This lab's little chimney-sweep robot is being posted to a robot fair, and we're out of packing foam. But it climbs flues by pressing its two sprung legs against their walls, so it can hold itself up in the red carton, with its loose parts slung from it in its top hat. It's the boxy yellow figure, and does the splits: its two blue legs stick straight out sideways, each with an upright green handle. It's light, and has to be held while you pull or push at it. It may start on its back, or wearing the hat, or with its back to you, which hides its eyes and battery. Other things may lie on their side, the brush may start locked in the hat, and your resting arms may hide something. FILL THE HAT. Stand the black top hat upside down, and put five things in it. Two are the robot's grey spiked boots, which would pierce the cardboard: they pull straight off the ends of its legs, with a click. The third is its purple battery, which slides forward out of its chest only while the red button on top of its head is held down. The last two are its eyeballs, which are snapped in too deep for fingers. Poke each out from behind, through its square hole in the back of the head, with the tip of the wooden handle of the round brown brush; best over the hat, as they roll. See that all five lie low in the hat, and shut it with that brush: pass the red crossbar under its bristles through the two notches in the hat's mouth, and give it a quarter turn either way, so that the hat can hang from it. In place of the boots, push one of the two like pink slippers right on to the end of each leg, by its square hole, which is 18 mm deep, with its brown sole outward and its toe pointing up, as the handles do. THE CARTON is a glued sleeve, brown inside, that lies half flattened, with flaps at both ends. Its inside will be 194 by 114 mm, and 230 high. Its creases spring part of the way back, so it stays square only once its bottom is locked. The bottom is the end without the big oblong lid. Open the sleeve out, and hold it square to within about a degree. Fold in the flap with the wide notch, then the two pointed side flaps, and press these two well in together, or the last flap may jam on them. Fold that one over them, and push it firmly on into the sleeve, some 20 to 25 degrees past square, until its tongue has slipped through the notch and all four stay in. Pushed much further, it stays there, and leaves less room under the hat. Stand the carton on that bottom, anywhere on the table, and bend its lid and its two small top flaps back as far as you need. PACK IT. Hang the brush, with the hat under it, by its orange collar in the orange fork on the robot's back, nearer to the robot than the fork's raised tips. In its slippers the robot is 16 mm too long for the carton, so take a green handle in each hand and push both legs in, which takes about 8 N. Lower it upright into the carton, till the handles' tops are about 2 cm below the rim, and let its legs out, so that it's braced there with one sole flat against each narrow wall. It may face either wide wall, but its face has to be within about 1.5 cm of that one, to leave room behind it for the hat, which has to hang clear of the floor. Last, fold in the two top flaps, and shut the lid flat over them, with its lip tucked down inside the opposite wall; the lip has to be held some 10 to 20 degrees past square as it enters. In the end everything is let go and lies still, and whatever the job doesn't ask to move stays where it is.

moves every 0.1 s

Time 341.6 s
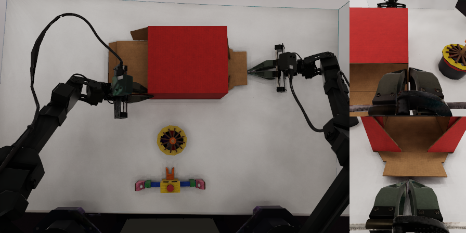C586 R568711300413550500501502400000 L488695279585552499501502600003

R507504496 L497503502
R506503497 L498503502
R504504496 L498503503
R504503497 L497504502
